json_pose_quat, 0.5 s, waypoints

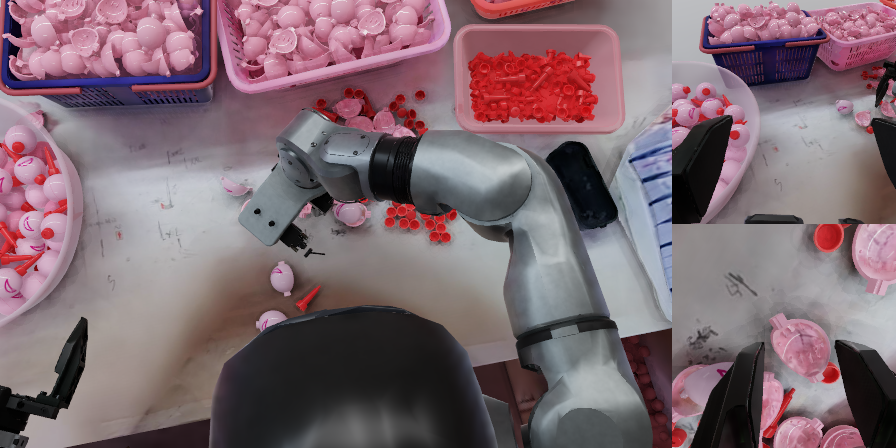R 268 24 18, -8 10 -99, 77 64 0, 38. L 155 280 189, 89 -35 -28, -36 -93 2, 82. Camera 114 10 725, 16 -2 -99, -15 -99 0
{"right": {"position": [0.268, 0.024, 0.018], "rotation": [0.058, -0.425, -0.903, -0.026], "gripper": 0.038}, "left": {"position": [0.155, 0.280, 0.189], "rotation": [0.118, 0.787, -0.143, 0.588], "gripper": 0.082}}

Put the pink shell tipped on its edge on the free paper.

{"right": {"position": [0.254, -0.009, 0.074], "rotation": [0.058, -0.423, -0.904, -0.027], "gripper": 0.037}, "left": {"position": [0.193, 0.242, 0.171], "rotation": [0.101, 0.797, -0.342, 0.488]}}
